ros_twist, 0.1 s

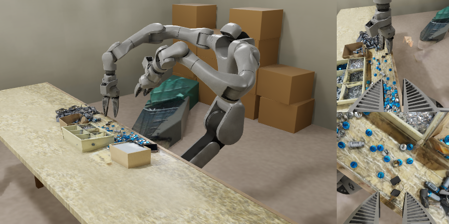R 598 -294 57, 5 1 -100, 82 -58 3, 51. L 498 12 262, 15 -71 -68, -99 -16 -5, 39. Camera 961 1686 797, -32 -88 -34, -94 34 0

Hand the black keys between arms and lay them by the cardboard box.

right_twist: {linear: {x: 0.007, y: -0.011, z: -0.006}, angular: {x: 0.03, y: 0.10, z: 0.03}}
right_gripper: {position: 0.050}
left_twist: {linear: {x: 0.018, y: -0.010, z: 0.019}, angular: {x: 0.00, y: 0.00, z: 0.00}}
left_gripper: {position: 0.040}
